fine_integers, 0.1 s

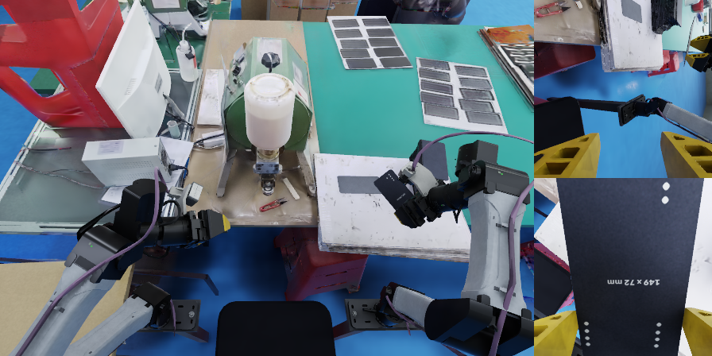R 218 -339 242, 33 20 -92, 62 -79 5, 71. L 139 127 277, 27 -81 -51, -9 -55 83, 43. Camera -115 40 868, 55 -3 -84, -1 -100 2
21773,-33868,24203,-28319,-9920,-5964,7055,13918,12744,27701,21273,655,3486,4263

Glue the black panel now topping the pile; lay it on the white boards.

19808,-29112,24035,-25964,-12801,-6064,6322,14616,10548,27927,20219,2698,2483,4204
